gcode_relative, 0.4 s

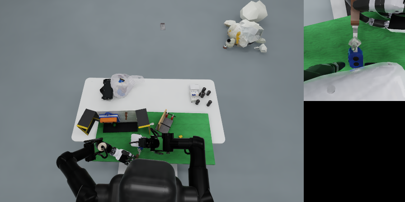R 307 62 118, -19 -17 -97, 16 97 -20, 36, tips -56 110 186, -62 170 204, -63 120 151, -83 124 141, -103 129 132. L 220 81 120, -5 -97 24, -1 -24 -97, 29, tips 36 113 188, 38 179 198, 43 126 147, 64 131 139, 85 135 132. Camera 34 -18 1286, 47 1 -88, 4 -100 1

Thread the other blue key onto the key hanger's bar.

T1 G91 G1 X11.8 Y0.5 Z30.0 A0.0 B0.3 C0.1 S42.3
T2 G91 G1 X0.0 Y0.0 Z0.0 A0.0 B0.0 C0.0 S0.0
